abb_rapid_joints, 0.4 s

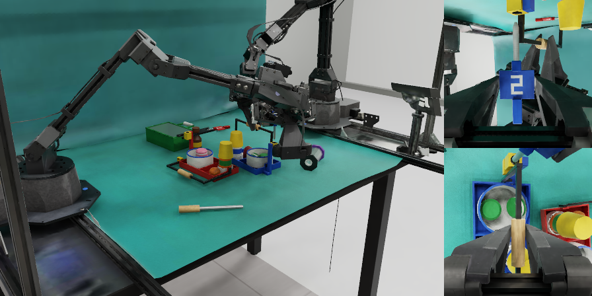R joints -2 2 30 37 46 -116, -74 -83 118, -42 29 -86, 5 95 30, 13. L joints -36 45 -29 64 86 74, -160 -72 161, 76 -48 -44, 54 84 0, 35. Camera -876 703 463, 72 -60 -35, -64 -77 0
T_ROB_R: MoveAbsJ [-1.9,2.3,30.0,36.7,45.7,-116.0], vmax, fine, tool0;
T_ROB_R: g_MoveTo 12.6;
T_ROB_L: MoveAbsJ [-35.7,44.6,-29.0,63.9,85.6,74.5], vmax, fine, tool0;
T_ROB_L: g_MoveTo 35.0;

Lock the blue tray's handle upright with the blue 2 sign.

T_ROB_R: g_MoveTo 0.0;
T_ROB_L: MoveAbsJ [-36.3,44.5,-28.0,64.1,85.7,73.5], vmax, fine, tool0;
T_ROB_L: g_MoveTo 24.2;
